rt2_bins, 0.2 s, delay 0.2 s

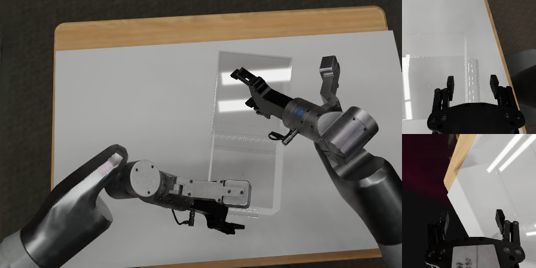R 489 -79 153, 61 51 -60, -46 -39 -80, 70. L 265 -45 95, -13 -72 -69, -98 18 0, 55. Camera 119 36 1059, 30 -2 -95, -7 -100 0

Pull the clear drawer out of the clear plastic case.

0 128 128 128 128 128 128 0 128 128 128 128 128 128 67
